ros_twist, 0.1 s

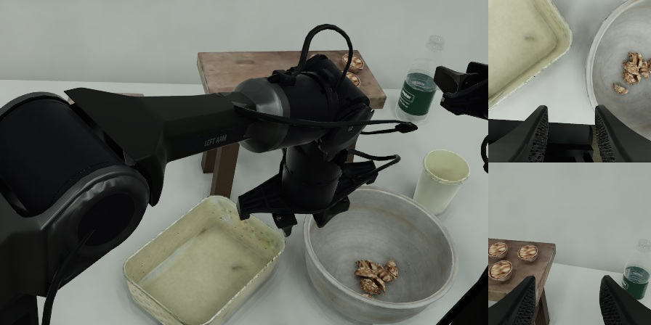R 410 -205 277, 94 24 -24, 25 -97 0, 45. L 240 20 183, 24 -14 -96, 18 -97 19, 34. Camera -234 214 718, 72 -17 -68, -12 -98 13

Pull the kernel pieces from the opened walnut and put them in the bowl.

right_twist: {linear: {x: 0.000, y: 0.000, z: 0.000}, angular: {x: 0.00, y: 0.00, z: 0.00}}
right_gripper: {position: 0.046}
left_twist: {linear: {x: -0.003, y: 0.030, z: 0.014}, angular: {x: 0.02, y: -0.06, z: -0.04}}
left_gripper: {position: 0.034}
